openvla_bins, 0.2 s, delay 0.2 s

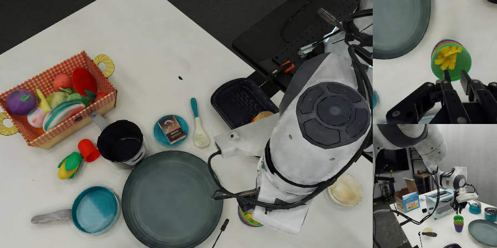R 156 157 584, 3 49 87, 93 -34 16, 22. Camera 756, 1 -45 -89

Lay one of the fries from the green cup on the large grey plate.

127 130 130 128 141 154 66
